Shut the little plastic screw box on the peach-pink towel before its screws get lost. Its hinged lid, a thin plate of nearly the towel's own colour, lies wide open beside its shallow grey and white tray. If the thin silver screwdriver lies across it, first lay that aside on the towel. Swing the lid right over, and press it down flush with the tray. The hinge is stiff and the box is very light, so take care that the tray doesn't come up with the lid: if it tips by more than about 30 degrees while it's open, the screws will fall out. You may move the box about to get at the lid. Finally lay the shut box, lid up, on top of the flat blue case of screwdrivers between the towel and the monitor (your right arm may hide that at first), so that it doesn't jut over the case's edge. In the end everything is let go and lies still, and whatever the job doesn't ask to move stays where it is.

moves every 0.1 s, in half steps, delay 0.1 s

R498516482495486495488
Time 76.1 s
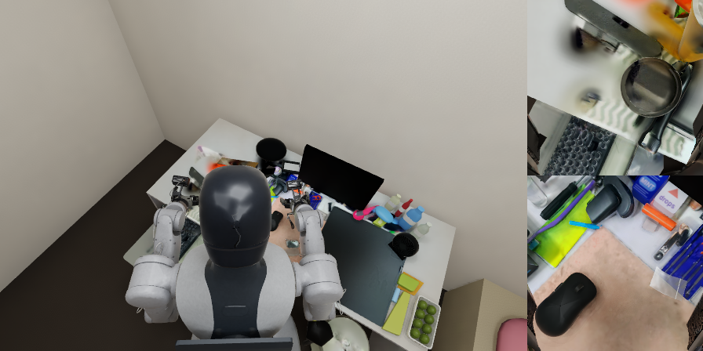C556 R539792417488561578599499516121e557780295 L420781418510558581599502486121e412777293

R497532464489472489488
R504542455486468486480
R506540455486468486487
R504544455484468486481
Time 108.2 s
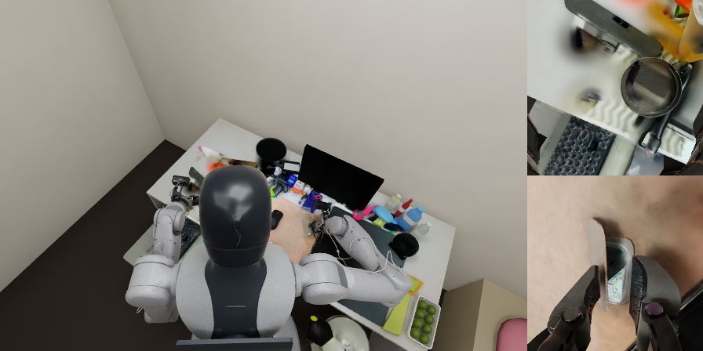C556 R565831394467587537594535501023e609740304 L420781418510558581599502486121e412777293

R500496500505498461500
R498498500505498463507
R496500501506498465507
R494502501506498465511
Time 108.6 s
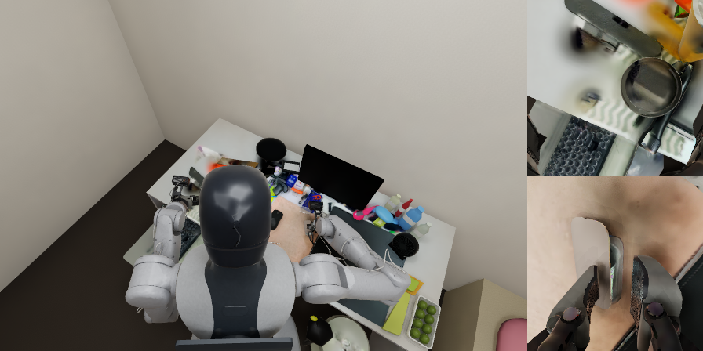C556 R568831394494591540600506501027e608742306 L420781418510558581599502486121e412777293

R496504501505498463508
R494508501504498469513
R492510503505498475509
R492510499504500487506e484528498
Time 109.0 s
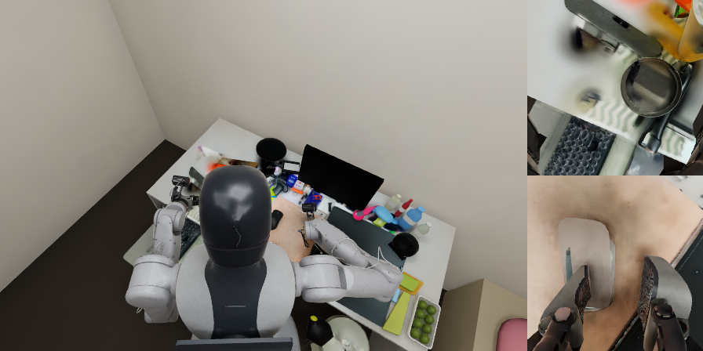C556 R569833395518588545598479502042e605747309 L420781418510558581599502486121e412777293

R491514493e488522487
R494514487
R494512487
R491498493496500515500
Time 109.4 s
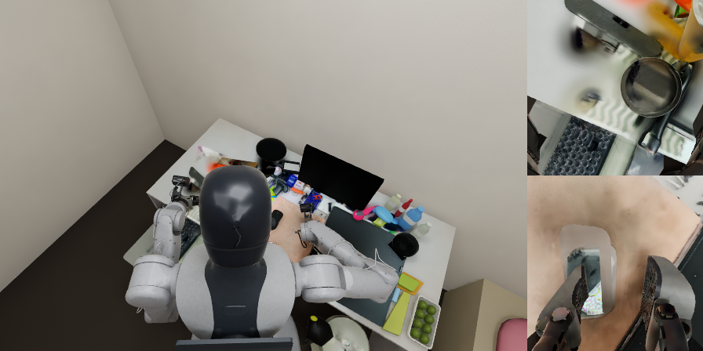C556 R569833396520586547597477501043e604749309 L420781418510558581599502486121e412777293

R486484498495500527500
R490484497497500521500
R494486499501500510500
R489496491499500508500
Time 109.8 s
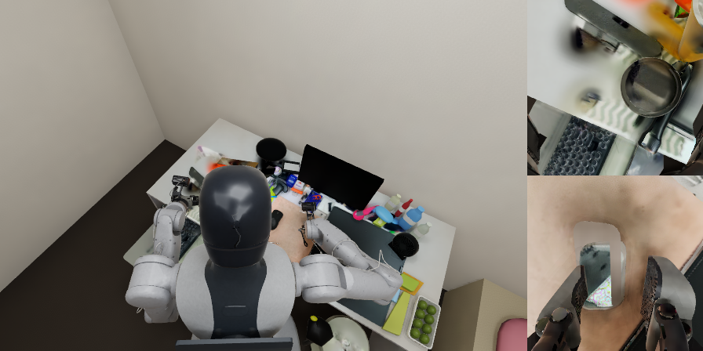C556 R565831394507589545600491502043e605747307 L420781418510558581599502486121e412777293

R489496493499500508500
R491496495501500506500
R491496495501500506500
R489496493501500508500
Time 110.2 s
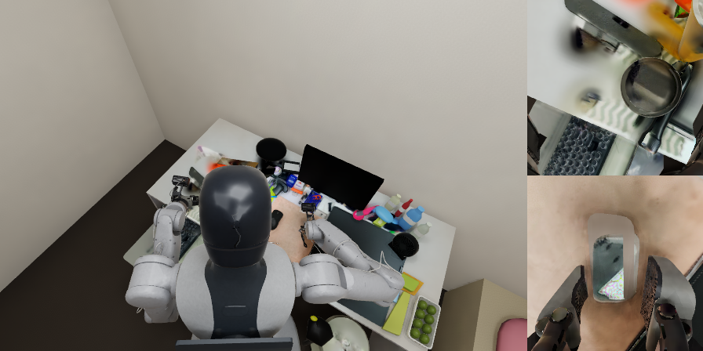C556 R562831393502590544600497502043e606746305 L420781418510558581599502486121e412777293

R494496497
hold
hold
R502498502
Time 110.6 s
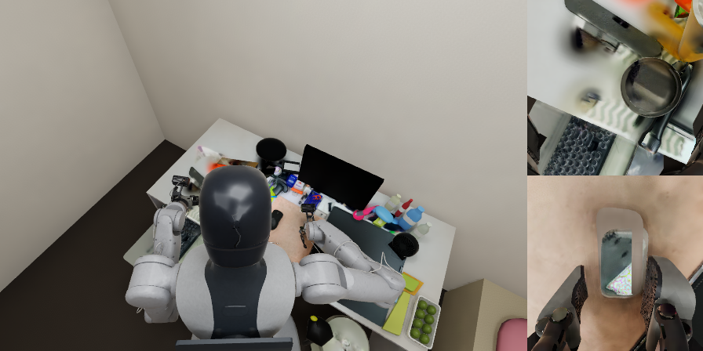C556 R562830392500589545600499502044e606746305 L420781418510558581599502486121e412777293

R502498502
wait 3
R494506503499498504500
R487514506499498506500
R493518507
R494518503501500504500
R497518496
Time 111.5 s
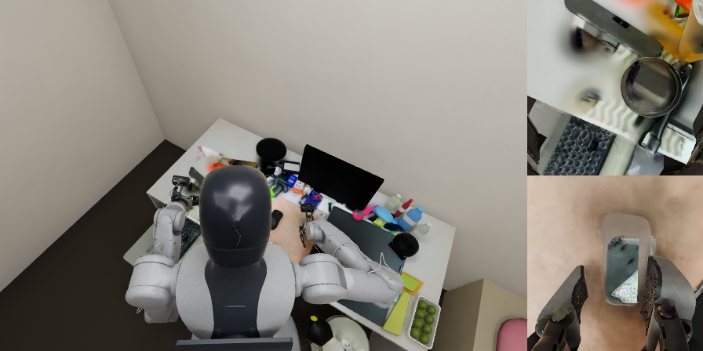C556 R560833393497589545600502503044e605747305 L420781418510558581599502486121e412777293

R501520490499502504500
R501514492
R501514490
R503502494496500497500
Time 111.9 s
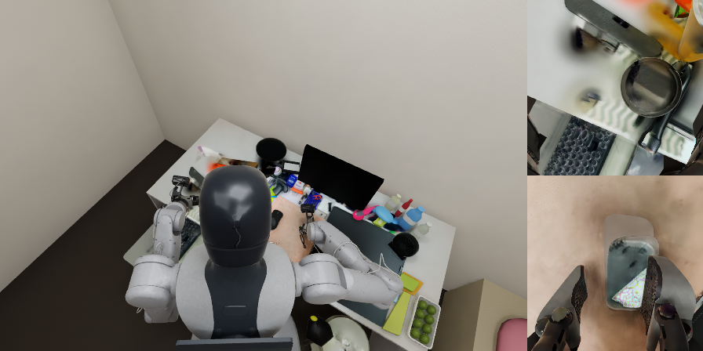C556 R560833394495589546600504503044e605748304 L420781418510558581599502486121e412777293

R504490497497500492500
R508492497499500492500
R510494499
R513500494499500496500
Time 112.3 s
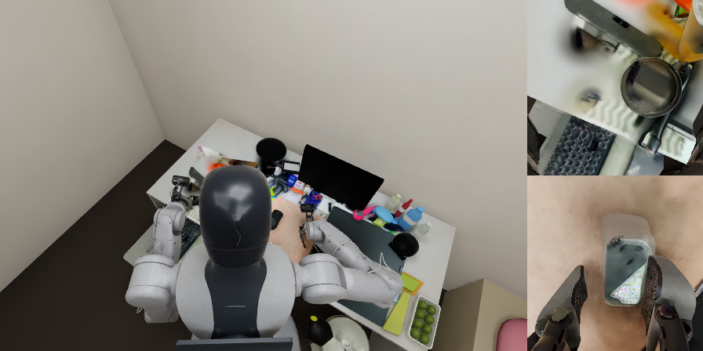C556 R561832393499589545600500503044e605747305 L420781418510558581599502486121e412777293

R514500496499500496500
R508500499
R504500497
R502502498
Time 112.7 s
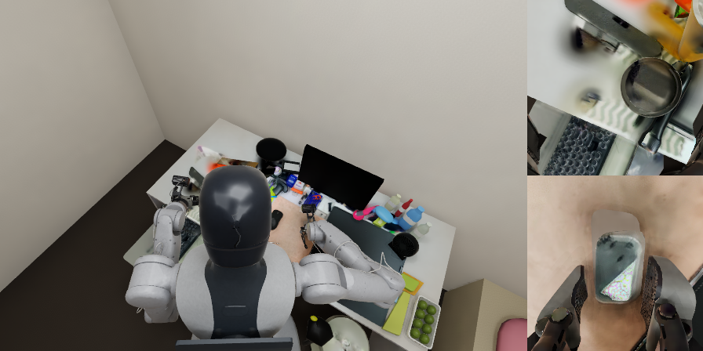C556 R562832393500589545600499503044e606746305 L420781418510558581599502486121e412777293

R502502500
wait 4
R502508500
R504516501
R502516500
R498512500
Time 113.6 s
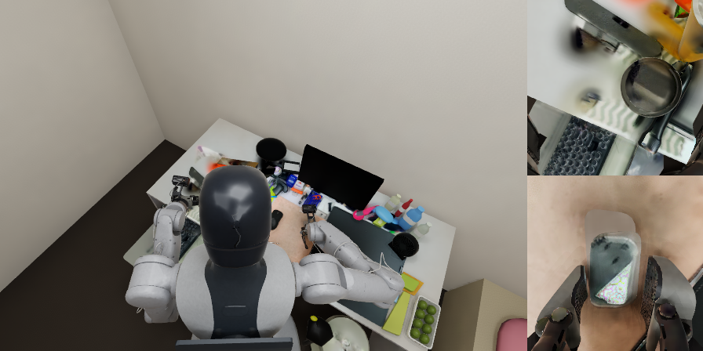C556 R563834393500590545600498503044e606747305 L420781418510558581599502486121e412777293

R498506500500500500490
R498506498498500500490
R497506496498500500488
R497504494498500500490
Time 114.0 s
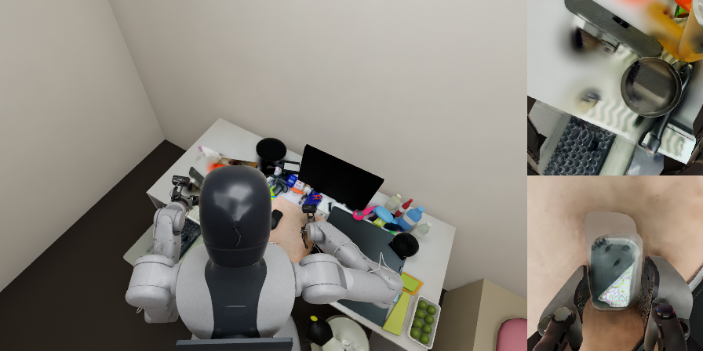C556 R564834394501589545600498502039e605748305 L420781418510558581599502486121e412777293

R497504494498500500490
R497504494498500500490
R497504494
R497504494
R497502494
R497494494
R497486494
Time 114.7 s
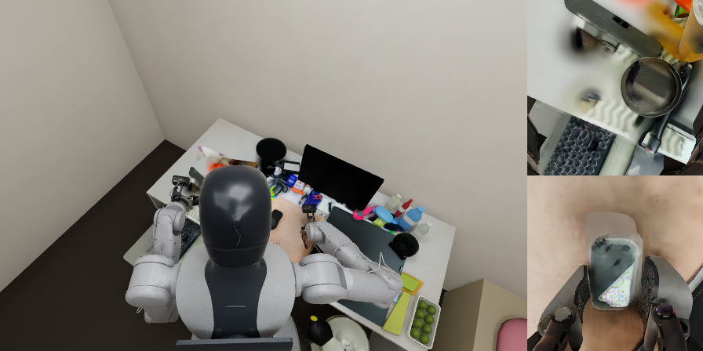C556 R563834393501590544600498502039e605747305 L420781418510558581599502486121e412777293

R502470500
R505456507
R508464513
R506482511
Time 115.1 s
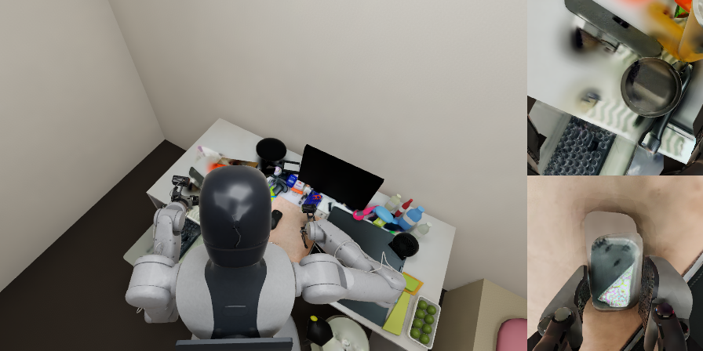C556 R563830392500590543600498502039e607745305 L420781418510558581599502486121e412777293

R505490507
R505490509
R505492509
R505492509
R505494507
R503494506
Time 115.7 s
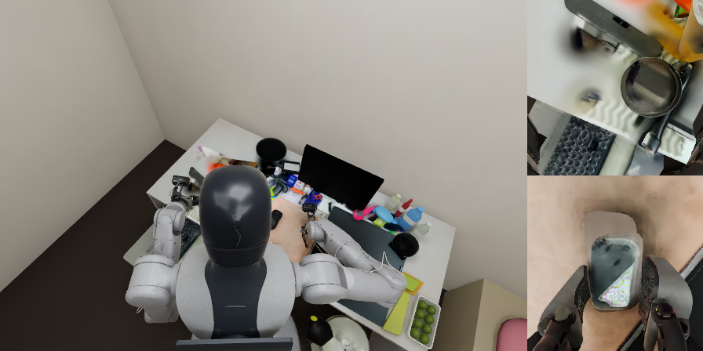C556 R563829392501590544600498502039e607744305 L420781418510558581599502486121e412777293

R501496504
hold
hold
hold
